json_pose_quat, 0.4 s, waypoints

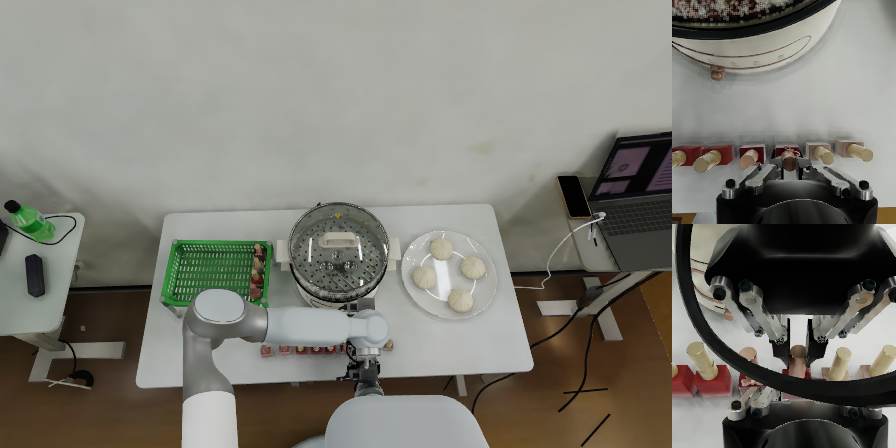R 382 -64 26, 71 1 -71, 2 -100 0, 31. L 385 -64 66, 12 0 -99, -2 -100 0, 16. Camera 76 37 1348, 49 -3 -87, -3 -100 1
{"right": {"position": [0.382, -0.064, 0.026], "rotation": [0.002, -0.924, -0.008, -0.383], "gripper": 0.031}, "left": {"position": [0.385, -0.064, 0.066], "rotation": [0.001, 0.998, -0.011, 0.062], "gripper": 0.016}}

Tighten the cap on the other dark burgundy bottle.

{"right": {"position": [0.381, -0.064, 0.026], "gripper": 0.017}, "left": {"position": [0.385, -0.063, 0.066], "rotation": [0.004, 0.997, -0.047, 0.061], "gripper": 0.000}}
